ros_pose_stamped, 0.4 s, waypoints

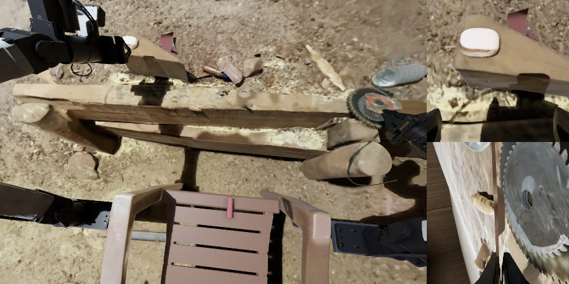R 386 -531 51, 88 30 -36, -36 -7 -93, 5. L 485 359 181, 75 0 -66, 0 -100 0, 87. Camera 60 1 564, 34 6 -94, 8 -100 -4
right_pose: {position: {x: 0.3858, y: -0.5307, z: 0.0511}, orientation: {x: -0.660, y: 0.496, z: -0.316, w: 0.468}}
right_gripper: {position: 0.0052}
left_pose: {position: {x: 0.4846, y: 0.3590, z: 0.1807}, orientation: {x: -0.911, y: 0.003, z: -0.412, w: 0.001}}
left_gripper: {position: 0.0872}

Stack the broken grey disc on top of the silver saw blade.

right_pose: {position: {x: 0.3936, y: -0.5313, z: 0.0584}, orientation: {x: -0.663, y: 0.470, z: -0.330, w: 0.480}}
right_gripper: {position: 0.0000}
left_pose: {position: {x: 0.4846, y: 0.3589, z: 0.1808}, orientation: {x: -0.911, y: 0.003, z: -0.412, w: 0.001}}
left_gripper: {position: 0.0878}
